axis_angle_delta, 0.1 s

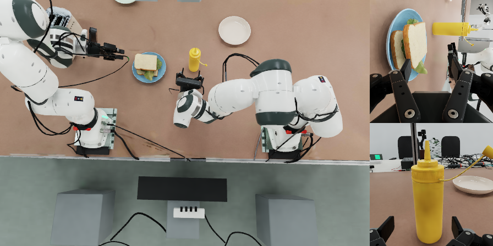R 281 -8 95, 96 -15 -24, -16 -99 -2, 88. L 345 369 134, 2 -94 -35, -3 -35 94, 63. Camera -255 26 1172, 21 0 -98, 1 -100 0

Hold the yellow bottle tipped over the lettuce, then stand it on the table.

right position: -1.5 -0.4 0.4; rotation: -0.68 0.20 -0.71 2.3; gripper: 8.8
left position: -0.7 1.1 1.9; rotation: -0.24 0.88 -0.42 2.3; gripper: 6.4
